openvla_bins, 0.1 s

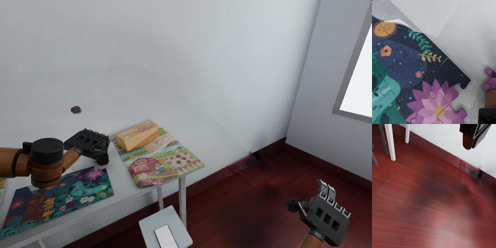R 525 366 807, -13 36 92, -99 5 -16, 150, tips -94 -46 167, -184 -206 115, -161 -231 111, -37 -90 42, -19 -109 34. L -423 176 879, -9 86 50, -51 -47 72, 30, tips -96 82 141, -93 109 141, -66 124 145, -37 91 42, -18 109 35. Base. Camera 530, -1 -91 -41

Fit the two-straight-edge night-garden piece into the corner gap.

128 128 128 128 128 128 255 128 128 128 128 128 128 128 128 128 128 128 128 128 128 128 129 128 127 128 128 128 49 128 128 128 128 128 128 128 128 128 128 128 128 128 128 128 128 128 128
